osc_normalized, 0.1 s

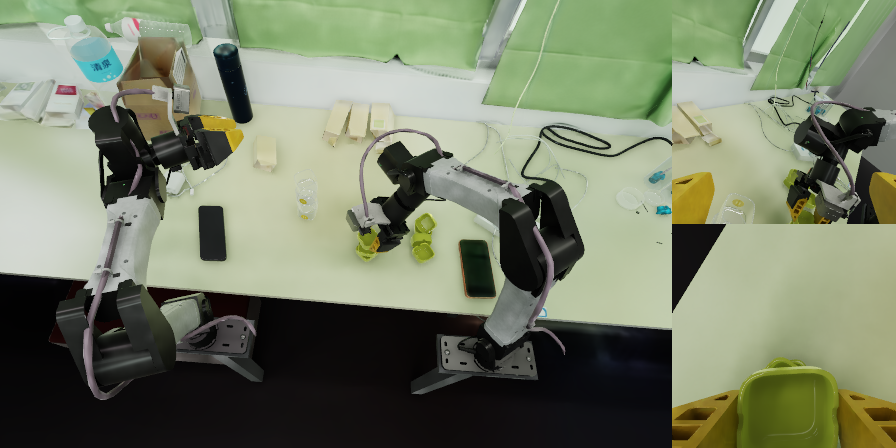R 228 -40 79, -27 47 -84, 88 47 -2, 45. L 297 233 334, 49 -87 0, -74 -42 52, 79. Camera -161 25 852, 48 1 -88, 7 -100 2

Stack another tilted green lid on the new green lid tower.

[-0.003, 0.000, -0.007, 0.000, 0.000, 0.000, 0.27, 0.000, 0.000, 0.000, 0.000, 0.000, 0.000, -0.67]
